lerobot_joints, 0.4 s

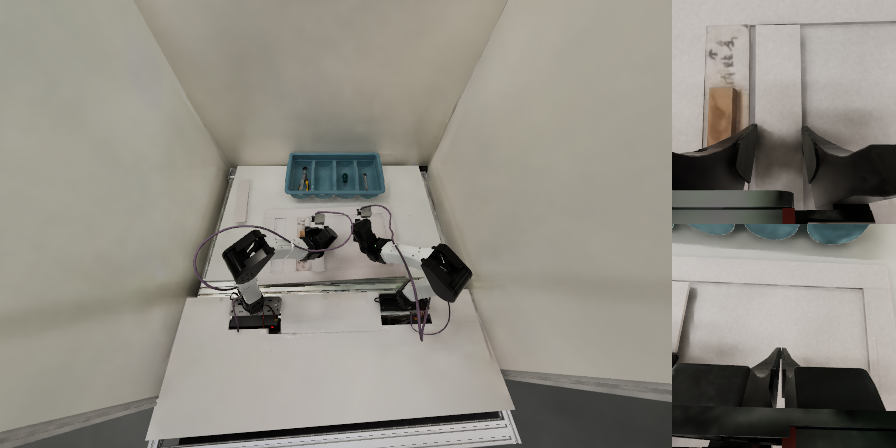R joints 42 79 33 11 34 21, 310 -134 99, 87 4 -48, 5 -100 1, 2. L joints -55 101 49 -2 -43 -42, 297 59 43, 80 5 -60, 4 -100 -3, 53. Camera -181 -1 968, 51 -3 -86, -3 -100 1
{"right_j1.pos": 42.5, "right_j2.pos": 79.0, "right_j3.pos": 32.5, "right_j4.pos": 11.0, "right_j5.pos": 34.4, "right_j6.pos": 21.2, "right_grip.pos": 3, "left_j1.pos": -54.6, "left_j2.pos": 101.4, "left_j3.pos": 48.8, "left_j4.pos": -2.2, "left_j5.pos": -43.1, "left_j6.pos": -41.8, "left_grip.pos": 62}

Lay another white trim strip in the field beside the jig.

{"right_j1.pos": 42.5, "right_j2.pos": 79.0, "right_j3.pos": 32.5, "right_j4.pos": 11.0, "right_j5.pos": 34.4, "right_j6.pos": 21.2, "right_grip.pos": 3, "left_j1.pos": -54.6, "left_j2.pos": 101.2, "left_j3.pos": 49.1, "left_j4.pos": -1.6, "left_j5.pos": -43.0, "left_j6.pos": -41.8, "left_grip.pos": 14}
